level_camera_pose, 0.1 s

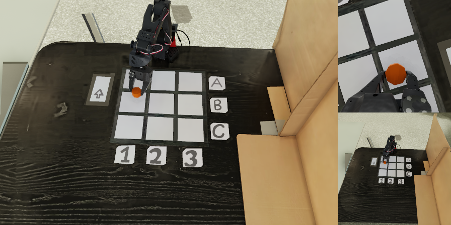R -84 645 476, -12 92 -36, -94 1 34, 30. Camera 703, 3 85 52, 100 -3 0
R479661369488592464406501534030

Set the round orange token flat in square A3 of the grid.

R486661371492592463403501524000
